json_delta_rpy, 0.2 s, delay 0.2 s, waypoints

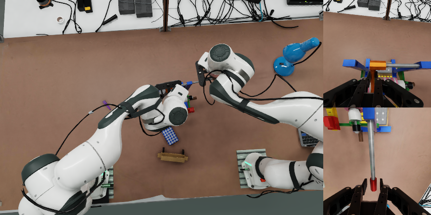R 507 -239 285, 3 -25 -97, 99 11 0, 36. L 444 27 272, 46 5 -89, 12 -99 1, 14. Camera 237 72 1203, 14 -1 -99, -7 -100 0

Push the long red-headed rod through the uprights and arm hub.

{"right": {"position": {"x": -1.8, "y": -1.8, "z": 2.7}, "rotation": {"roll": -0.4, "pitch": -0.2, "yaw": 0.0}}, "left": {"position": {"x": 0.2, "y": -0.5, "z": -0.3}, "rotation": {"roll": -0.2, "pitch": -0.1, "yaw": 0.1}, "grip": 0.00}}
